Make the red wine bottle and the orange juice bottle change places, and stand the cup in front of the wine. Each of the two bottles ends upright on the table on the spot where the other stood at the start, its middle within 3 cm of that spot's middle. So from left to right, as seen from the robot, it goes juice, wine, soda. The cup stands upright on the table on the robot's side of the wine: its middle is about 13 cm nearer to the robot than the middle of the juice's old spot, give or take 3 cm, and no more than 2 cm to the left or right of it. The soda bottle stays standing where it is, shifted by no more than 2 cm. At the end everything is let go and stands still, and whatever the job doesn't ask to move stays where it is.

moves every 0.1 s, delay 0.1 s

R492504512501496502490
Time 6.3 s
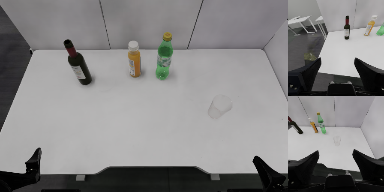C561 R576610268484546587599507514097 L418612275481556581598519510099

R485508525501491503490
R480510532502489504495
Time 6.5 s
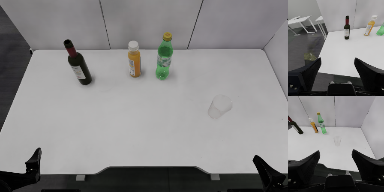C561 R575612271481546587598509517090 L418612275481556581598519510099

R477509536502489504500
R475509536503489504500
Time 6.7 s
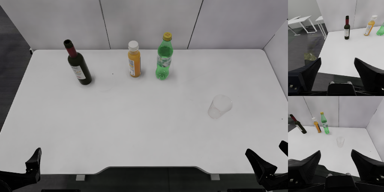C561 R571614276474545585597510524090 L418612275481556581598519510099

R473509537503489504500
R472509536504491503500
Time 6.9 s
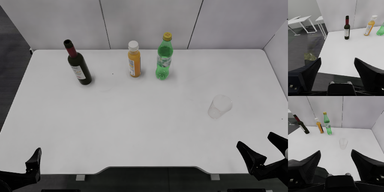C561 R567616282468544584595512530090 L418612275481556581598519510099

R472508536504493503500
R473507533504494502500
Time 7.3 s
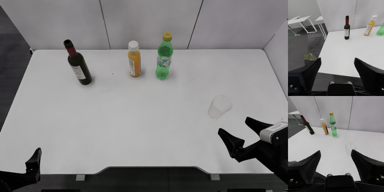C561 R559619293459541582591514538090 L418612276481556581598519510099

R473508533504497501500 L505508533503502498500
R472507532505498501500 L506508537503502497500
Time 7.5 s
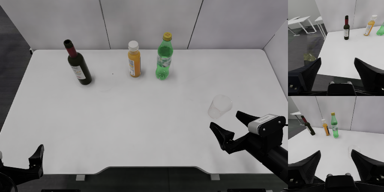C561 R553621300457540581590514541090 L420614282483555582598518508099

R471507532505499501500 L506508538504502497500
R469506533505499501500 L505508539504502496500
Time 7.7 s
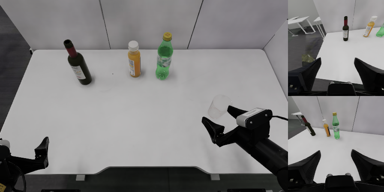C561 R548624304456539581590514542090 L421616288485555582598516507099

R477502526505500501500 L504505529504502497500
R476501527506501501500 L503505528504502497500
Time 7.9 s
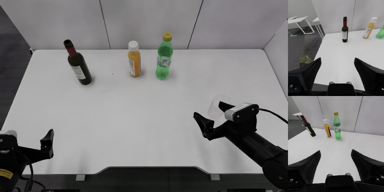C561 R545625309456538582590513542090 L421617293487553584599515506099

R473503528505501501500 L503506530504502497500
R470503533506502501500 L504508534504503496500
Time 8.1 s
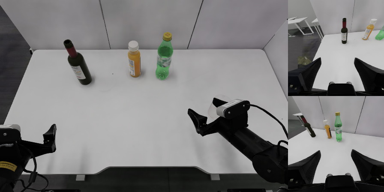C561 R541626312456536582590512542090 L421618296488553584599514506099

R477504526505502500500 L504505527504502497500
R476503526505502500500 L504504528504502497500
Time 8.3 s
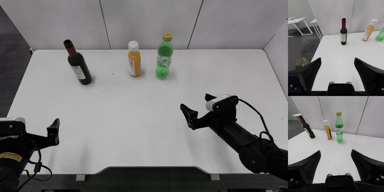C561 R537628317457535583590512542090 L422620301490552585599512505099

R473504528505503499500 L504506530503502497500
R469506531506504499500 L505507534504502496500
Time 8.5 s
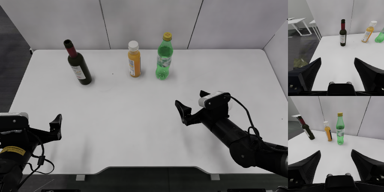C561 R531629322458533584591510541090 L423621306492551586599511503099

R477504525505504499500 L504505527504502496500
R477505525505504499500 L505504528505502497500
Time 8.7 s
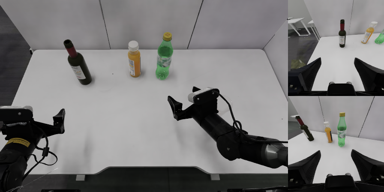C561 R528630325460532586591509539090 L423622310493550586599510502099

R474506527505504499500 L505506531505501496500
R469507530506504499500 L505507536505501496500
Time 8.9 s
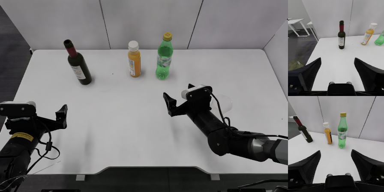C561 R523632330462530587592508538090 L425624316495549587600508501099

R477505524505504499500 L504505529504501497500
R477505524505504499500 L504503530505501498500
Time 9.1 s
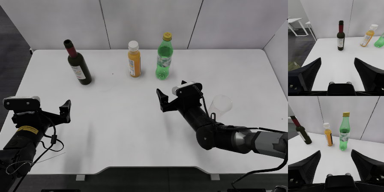C561 R519633334464528589593507536090 L425626320496548587600506501099

R474507526506505499500 L505503535506501498500
R470508530506505499500 L505501541508502498500
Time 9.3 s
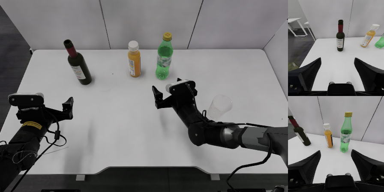C561 R514635339466526590594506534090 L426628325498547588600505500099

R477506523505504499500 L504499533507501498500
R477506523505504499500 L505499533507501498500
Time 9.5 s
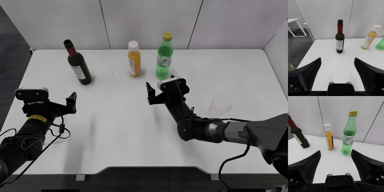C561 R511636342467525591594505533090 L426629329498545589600504500099

R475507526505505499500 L506502536506502498500
R471508528506505499500 L506504540507502497500
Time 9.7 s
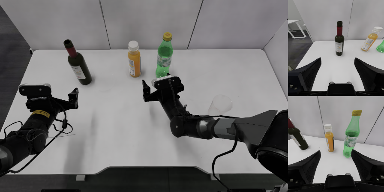C561 R507637346469523592595504531090 L427630334499544590600504499099

R477506523505505499500 L505501533506501497500
R481506519504504499500 L505500528506501498500
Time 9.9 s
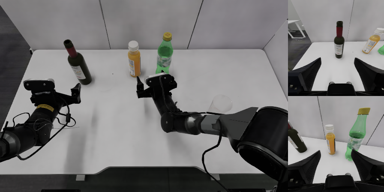C561 R501639351472520594596503528090 L428631341500541591600502499099

R484505517504504499500 L505500525505501499500
R485504516504503499500 L505501523505501499500
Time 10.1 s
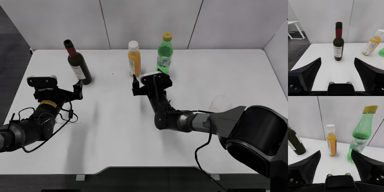C561 R499640353473519594596503527090 L429632343501540592600502498099

R487504514503503499500 L504500520505501498500
R489503511503502499500 L503499517504500498500
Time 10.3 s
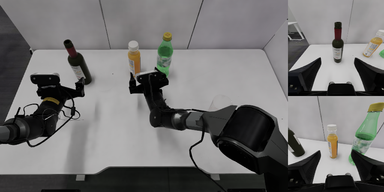C561 R496641356475518595597502525090 L429633347501538592600502498099

R491502509502502499500 L502499514504500498500
R493502507 L503499513503500499500
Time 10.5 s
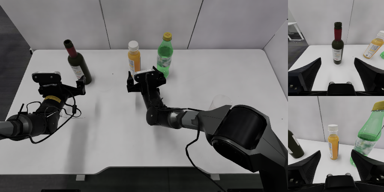C561 R495641357476517595597502525090 L430633349502537593600501498099

R494502507502502499500 L502499512503500499500
R493503507 L503498511503500499500
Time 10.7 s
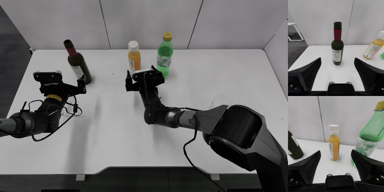C561 R494641358476517596597501524090 L430634350502537593600501497099

R493503506 L502498511503500499500
R495502505 L502498509503500499500
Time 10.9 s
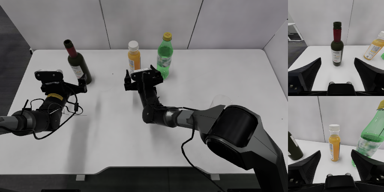C561 R493642359477516596597501523090 L430634351502536593600501497099

R497501503 L501497507
R498501501 L501497505
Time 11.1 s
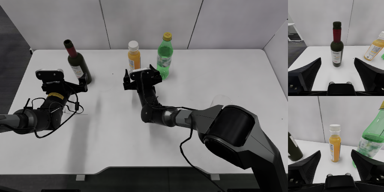C561 R493642360477516596597501523090 L430634352502536593600501497099

L501496504
L501496504
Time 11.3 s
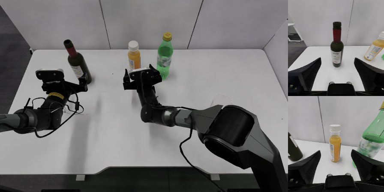C561 R493642360477516596597501523090 L430634352502535594600501497099

L501496504
L500497503
hold
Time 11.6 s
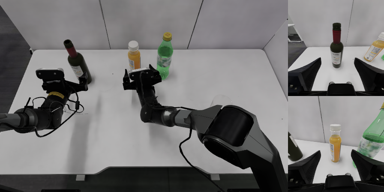C561 R492642360477516596597500523090 L431633353502534594600501497099

hold
hold
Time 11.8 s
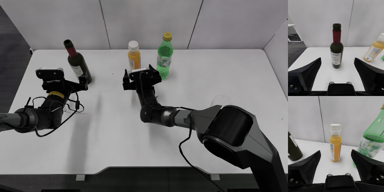C561 R492642360477516596597500523090 L431633353502534594600501497099

hold
R497507511 L499505512
R494514522 L498511525
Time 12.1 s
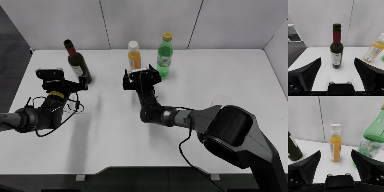C561 R491643361477515596597501523090 L431634355502534594600500497099

R492518530 L498514535
R492520535 L497515537
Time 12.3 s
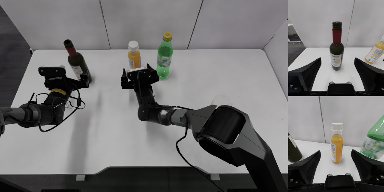C561 R489646366477515596597501523090 L431637361502534594600500497099

R493517536 L497515535
R493514534 L498514533
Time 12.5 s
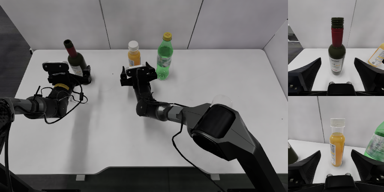C561 R488648370477515596597501523090 L431639366502534594600500498099

R494512527 L499512527
R496510522 L499511521
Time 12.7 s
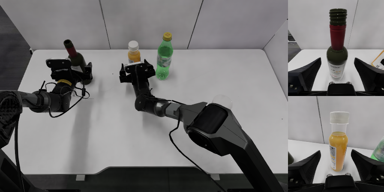C561 R487650375477515596597500523090 L431641371502533594600500498099

R499507514 L499509511
R501504508 L499506504
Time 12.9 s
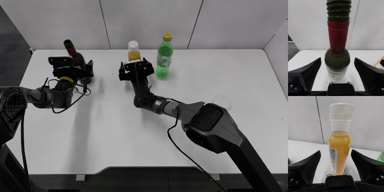C561 R486652378477515596597500523090 L431642374502533594600500498099

R502502504500500500460 L499504500498501500460
R502501502500500500460 L498502499498500500460
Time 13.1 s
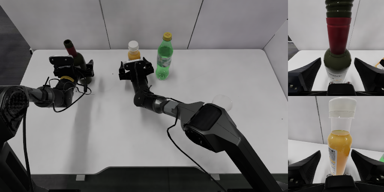C561 R486652378477515596597500523075 L431642374502533594600500498085

R502501502500500500460 L499502499498500500460
R500501501499500500460 L499502499498501501460
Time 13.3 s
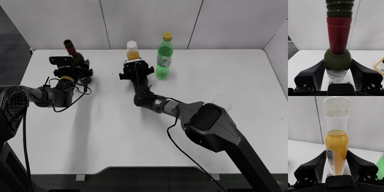C561 R487652379477515596597500523053 L431642374502533594600499498061

R500501501499499500460 L499502499499501501460
R500501501499499500460 L500502499499501501460
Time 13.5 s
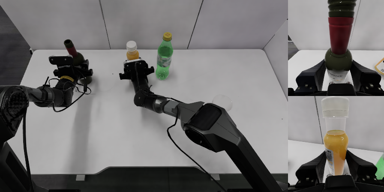C561 R487652379477515596597500523053 L431642374503534594600499497061

R500501500499499500460 L500502499499500501460
R500491499 L501493499
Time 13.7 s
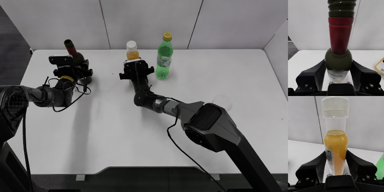C561 R487652379477515596597500523053 L431642374503534594600499497061

R501481499 L503484499
R505465492 L509474500
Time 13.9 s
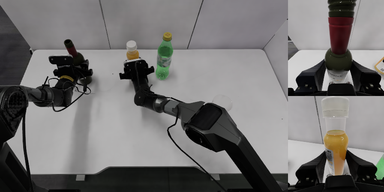C561 R487652379476517596597500524053 L431642374503536593600500497061

R509449487 L514464503
R508451491503502501490 L513466505504500500490
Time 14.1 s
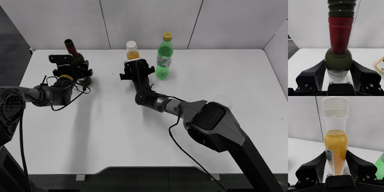C561 R488651376475522594597499525053 L432642372502542591600500498061

R504454497506502503490 L509467508507500499490
R502462501507503503490 L504467510510500499490
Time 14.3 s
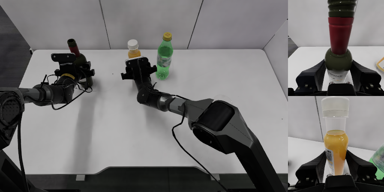C561 R489646375476522595597499525053 L434642372503545589600501497061

R502469501507502503490 L502467510511500499490
R501471502506502503490 L502467510512500500490
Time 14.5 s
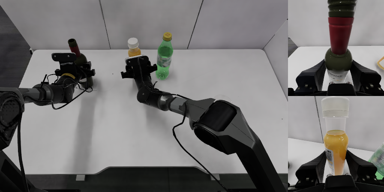C561 R490647375476522595597499525053 L434642372503545589600501497061

R501470502507502503490 L502467510512499499490
R501471502507502503490 L502468510511500500490
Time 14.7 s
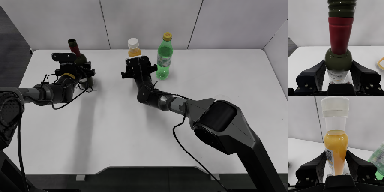C561 R490644375477520595597500524053 L434641372503543590600500497061

R500477502505502502490 L501471509510500500490
R500487501503501501490 L500479507508500500490
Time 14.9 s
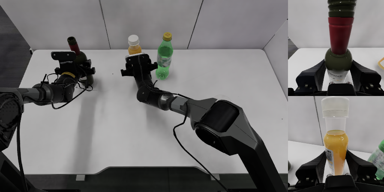C561 R490640376477517596597500523053 L434636374503538592600500497061

R499496501 L499489504504500500490
L500497501
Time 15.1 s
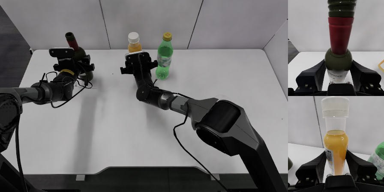C561 R490639376478516596597500523053 L434634375503536593600500497061

hold
L500502499
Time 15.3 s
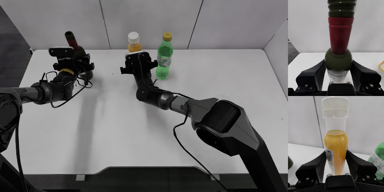C561 R490639376478516596597500523053 L434634375503536593600500497061

R500502500 L500502499
R500503500 L500502499
R500503500
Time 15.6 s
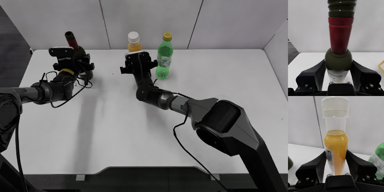C561 R490639376478516596597500523053 L434634375503536593600500497061

R500502500
R500502500
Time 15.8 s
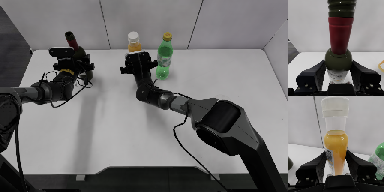C561 R490639376478516596597500523053 L434634374503536593600500497061

R500502500
R500502500
R505498490500496500490 L514501502500504500490
R510495481500492500490 L530502505500508500490
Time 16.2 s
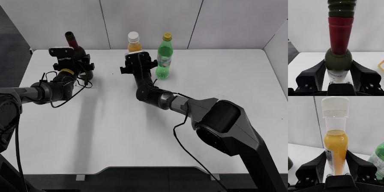C561 R490639374476516596597499525053 L436634375504536593600500496061

R511493478500491501490 L535502506500509500490
R515492474500489502490 L542503507500511500490
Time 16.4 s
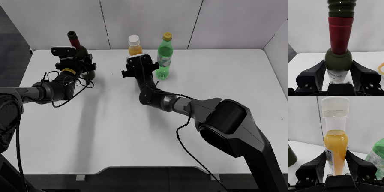C561 R491639369470517594595499531053 L442633376509535593600500490061

R521495471501488502490 L544505507499511500490
R526499467501486502490 L546507507499512500490
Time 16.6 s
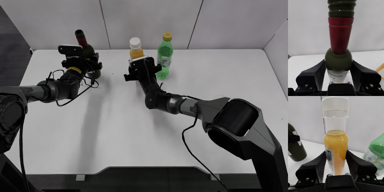C561 R494639366465518592593499536053 L447633376513535593599500486061

R527504467501486502490 L547506507499512500490
R526506467501486503490 L548505507499512500490
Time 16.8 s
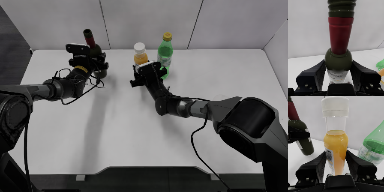C561 R499641358455518588589498546053 L456634378521535591597500478061

R525508467501486503490 L547503507499512500490
R520509474501488503490 L547503506499512500490
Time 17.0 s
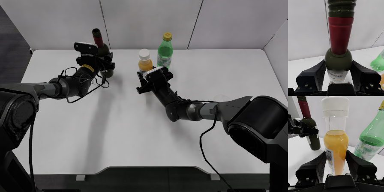C561 R503643353449519584585499553053 L464634379527535590596500471061

R515510480501491503490 L547503506499512500490
R512511485501494503490 L547504506499511500490
